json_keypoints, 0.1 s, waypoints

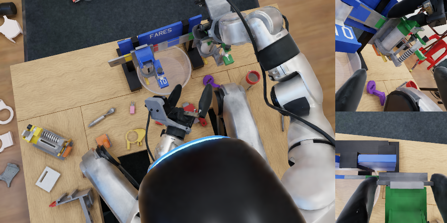R 401 -194 358, 55 -1 -83, -3 -100 -1, 58. L 277 -99 330, 72 -69 -3, -51 -57 64, 83. Camera 118 34 942, 21 -9 -97, -38 -92 0
{"right": {"points": [334.7, -193.4, 457.4, 402.7, -155.2, 358.2, 400.0, -233.3, 357.0]}, "left": {"points": [189.8, -16.3, 333.7, 250.0, -128.4, 363.1, 303.0, -69.9, 296.7]}}

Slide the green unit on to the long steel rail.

{"right": {"points": [335.3, -183.6, 459.2, 402.7, -163.1, 360.4, 402.1, -199.7, 359.1]}, "left": {"points": [189.8, -16.0, 333.6, 249.5, -128.7, 363.2, 303.3, -69.3, 296.0]}}
